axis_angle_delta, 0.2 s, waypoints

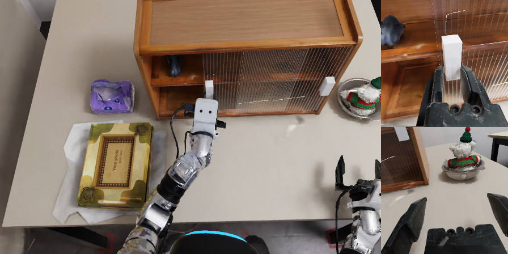R 331 -337 61, 100 -4 -5, -4 -100 -2, 81. L 442 48 152, 99 -4 -11, -5 -100 -6, 20. Camera 2 5 860, 44 10 -89, 11 -99 -6

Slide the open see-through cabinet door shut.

right position: 0.0 0.1 0.0; rotation: 0.50 -0.37 0.79 0.3; gripper: 8.1
left position: 0.2 0.0 0.6; rotation: 0.15 -0.97 0.17 1.2; gripper: 3.3
